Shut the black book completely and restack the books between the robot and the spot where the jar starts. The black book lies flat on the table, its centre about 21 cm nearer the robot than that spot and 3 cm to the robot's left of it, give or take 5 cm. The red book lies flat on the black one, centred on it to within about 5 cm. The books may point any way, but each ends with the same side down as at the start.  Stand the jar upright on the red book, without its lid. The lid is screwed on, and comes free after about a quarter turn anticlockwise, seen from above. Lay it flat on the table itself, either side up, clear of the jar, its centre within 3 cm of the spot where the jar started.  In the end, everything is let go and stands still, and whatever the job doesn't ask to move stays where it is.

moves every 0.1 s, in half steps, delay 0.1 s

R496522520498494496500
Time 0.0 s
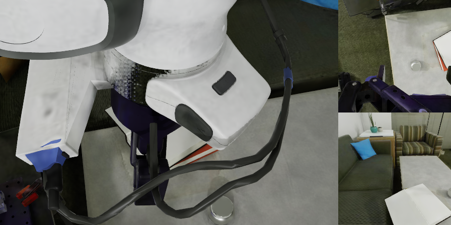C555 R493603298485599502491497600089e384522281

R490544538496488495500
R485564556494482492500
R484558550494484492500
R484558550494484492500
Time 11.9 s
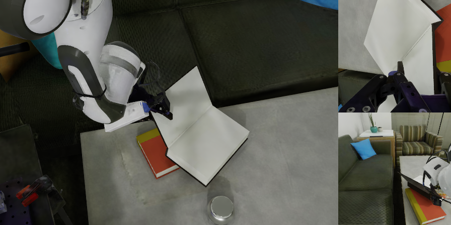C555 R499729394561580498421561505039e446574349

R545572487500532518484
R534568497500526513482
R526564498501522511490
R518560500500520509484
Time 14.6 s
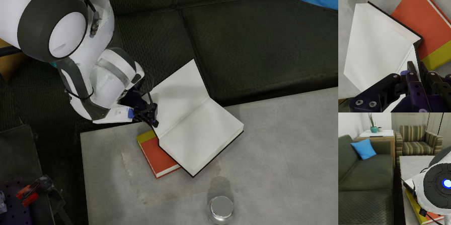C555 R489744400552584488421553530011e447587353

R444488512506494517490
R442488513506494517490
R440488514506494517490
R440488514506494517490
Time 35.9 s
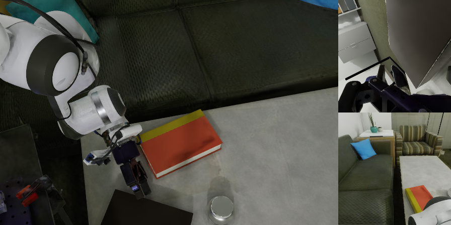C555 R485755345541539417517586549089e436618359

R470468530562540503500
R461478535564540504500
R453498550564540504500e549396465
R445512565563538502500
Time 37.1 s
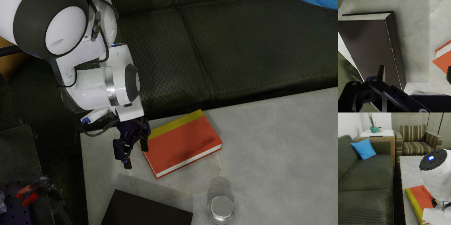C555 R477746370513588453546536581089e448584351

R457530603560542504500
R458532605560542504500
R460542609557540503500
R463546605551536504500
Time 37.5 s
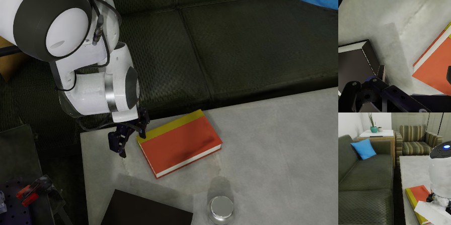C555 R473748382508596475558516580089e450582349

R468552598544532503500
R474550575533526504500
R480554568530522503500
R486554567528520502500
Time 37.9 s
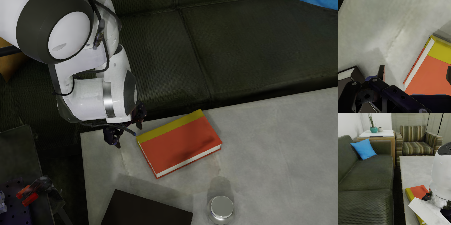C555 R469749391505599489566505575089e450584350

R489554568528520502500
R487552564525520501500
R487550560525518501500e490562520
R488548557523518502500
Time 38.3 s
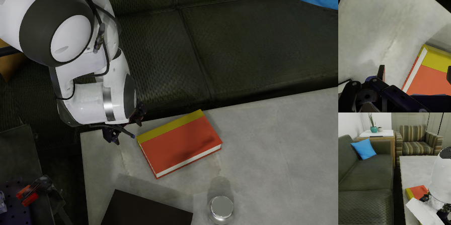C555 R468752395505600496569500572089e450587351

R489546554523516502500
R490546552521516503500
R492544551521516503500
R491542545519514502500
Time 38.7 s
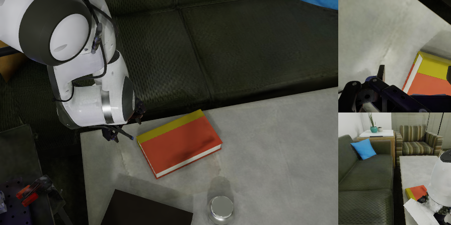C555 R468754398505600500571496570089e448589353

R491538540517514503500
R491536536515512504500
R492534533515512504500
R492532533515512504500
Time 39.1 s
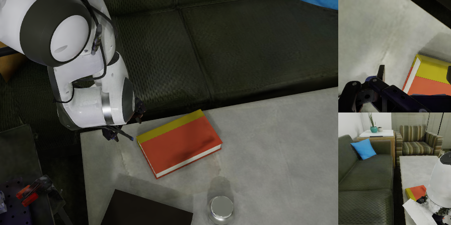C555 R468755400505600502572495569089e448591353

R492532533515512504500
R493532526513510503500
R493528517508506503500
R495520507505504502500
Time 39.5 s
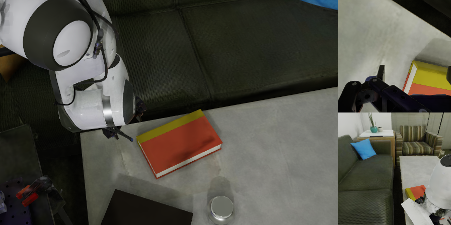C555 R467757403505600506575492566089e448594353

R497510504
hold
R502494499
R502490499
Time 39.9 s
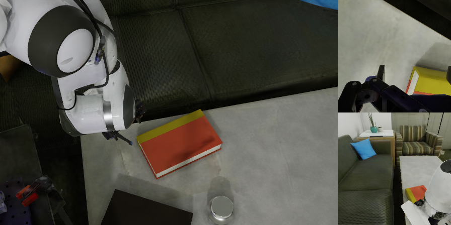C555 R466760404504600508576491565089e448597354

R500492496
R500492496
R500492496
R500492496
R500492496
R497492495
R497494495
R496496493
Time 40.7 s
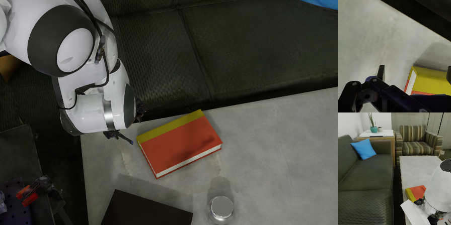C555 R467759404504600509576491565089e448597354

R497496495
R498498496
hold
hold
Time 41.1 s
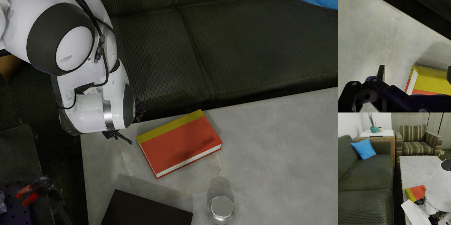C555 R466759404504600508576491565089e448596354

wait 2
R500528500
R501556502
R499584503
R500606509
R509592500
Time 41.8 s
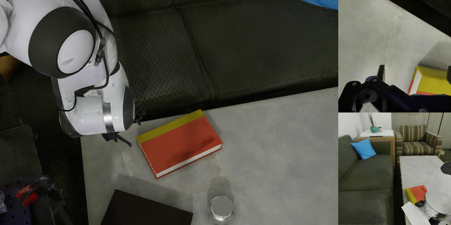C555 R466762403504600507576492565089e448599354

R516570492499498498500
R519544471497498499500
R519526453
R516516437497498504500
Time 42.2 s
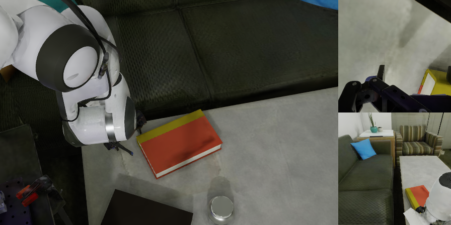C555 R467770399504600505576493565089e448606353

R512514420495498504500
R517512403494498505500
R521506394494500505500
R515468421
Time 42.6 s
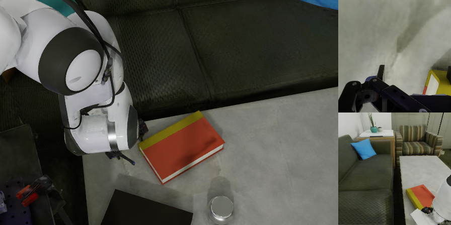C555 R468772391503600503575496566089e450605352

R506430453
R514406480
R529392495502498499500
R555416495503498496500e515424477
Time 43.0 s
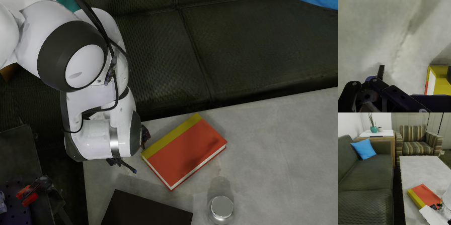C555 R470765384502600502576497565089e453599349

R574448488503498496500e525456470
R584478485503500496500
R589500485
R593508490503500496500
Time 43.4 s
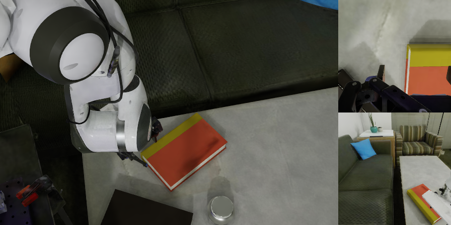C555 R481755383505600504576494565089e456591345

R596512500505500496500
R597514508505502496500
R597520511505502496500
R594524514505500497500
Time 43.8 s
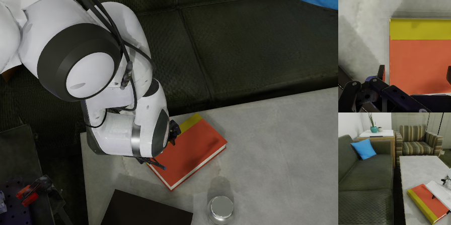C555 R496753380508600505576491564089e462591340

R596528513507500496500
R599530511507500496500
R599532511507502496500
R600534513507502496487
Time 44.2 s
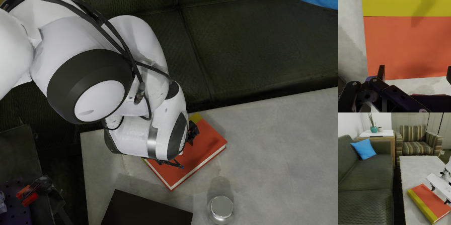C555 R510753379511599506576487564089e467594334

R596536515507500496487
R587538518506500499489
R562536517
R553536516506502499482e508562485
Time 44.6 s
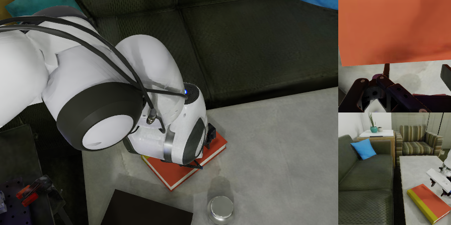C555 R523754379514599508576485564076e470599328

R544534516504502500482e505558491
R542534517504502500485
R537532515504500500494
R534530515
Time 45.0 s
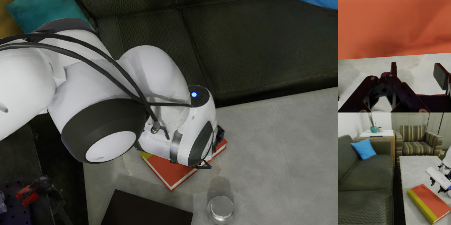C555 R529755379515599508576483563058e472603326

R530528512
R528528511
R528528511
R525528510
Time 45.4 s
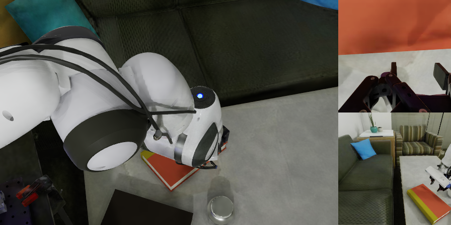C555 R533756379515598509575482563058e472605325

R519526511
R512524512
R508524512
R505522511
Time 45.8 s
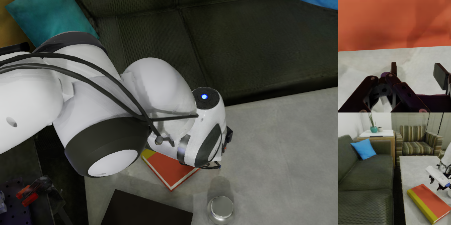C555 R535757379515598509575482563058e473607324

R506520508
R507514505
R506506504
R505500502
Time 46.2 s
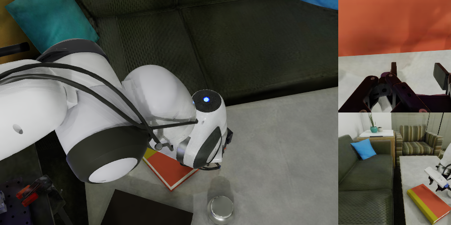C555 R535760380514598510576483563058e473611323

R503496501
R500494500
R497496499
R496496497
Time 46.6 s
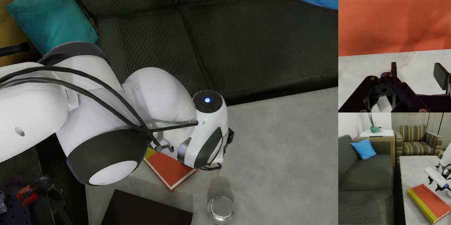C555 R536760381514598511576482563058e473612323

R496496497
R496496497
R496496497
R496496497
R496496497
R496496497
R496496497
R496496497
R497496499
R499496498
R499496498
hold
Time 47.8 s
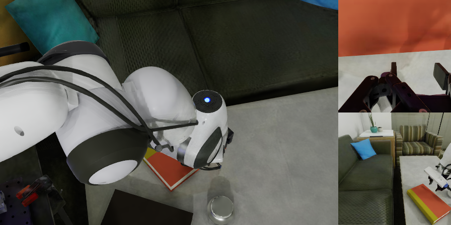C555 R536760381514598511576482563058e473611323

hold
hold
hold
hold
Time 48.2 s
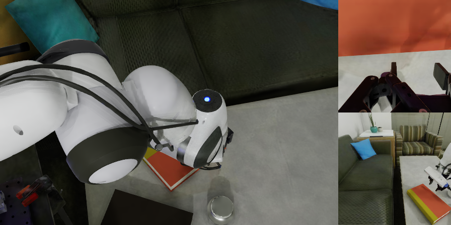C555 R535760381514598510576483563058e473611323

R503528496
R506556495499498498500
R508582494
R512602497500496496500
R506588513503498496500
R500566527505498496500
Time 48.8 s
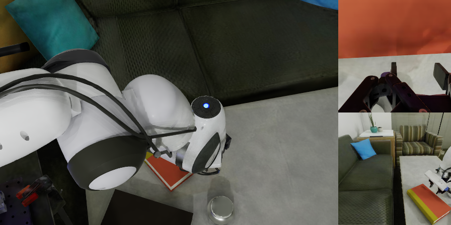C555 R534767378513599509575485564058e472616323

R496540546505494496500
R496522560504490494500
R496512569504486494500
R493512568502482495500
